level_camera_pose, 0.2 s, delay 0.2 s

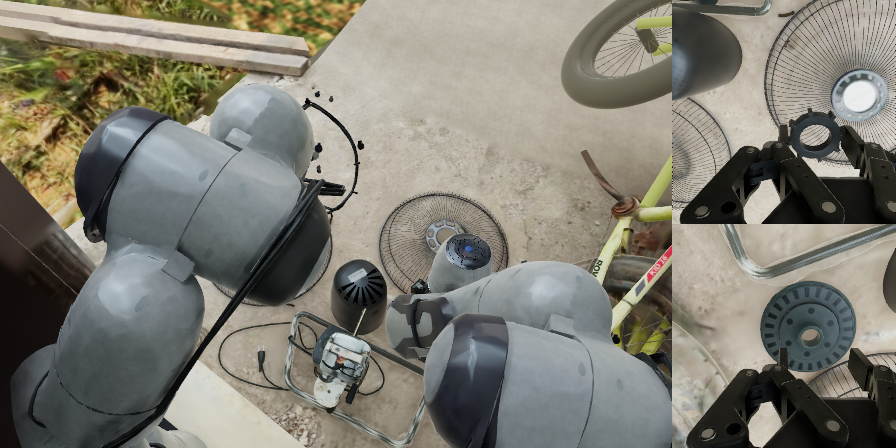R 205 1054 371, 2 100 1, -68 0 73, 59. L -99 951 573, 12 99 -4, -90 13 41, 52. Camera 1141, 0 87 50, 100 0 0
R551764343502600501432500573059 L475738393512599496410513541052

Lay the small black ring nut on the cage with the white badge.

L460736402506599511411500546012
